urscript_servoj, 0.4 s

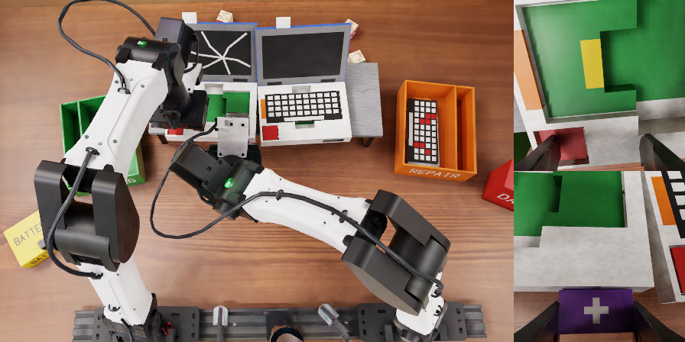R joints 58 114 79 -30 39 50, 331 73 107, 71 -6 -71, -5 -100 3, 44. L joints -11 112 94 -69 1 -4, 377 172 126, 6 -5 -100, -14 -99 4, 54. Camera 24 27 902, 31 1 -95, -2 -100 -2
servoj([1.0064, 1.9930, 1.3800, -0.5232, 0.6858, 0.8735]) # right
rq_move(136) # right
servoj([-0.2000, 1.9589, 1.6476, -1.1994, 0.0261, -0.0692]) # left
rq_move(108) # left

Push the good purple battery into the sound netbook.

servoj([1.0401, 1.9743, 1.3594, -0.5529, 0.7039, 0.9109]) # right
rq_move(255) # right
servoj([-0.2014, 1.9696, 1.6280, -1.1963, 0.0221, -0.0707]) # left
rq_move(109) # left
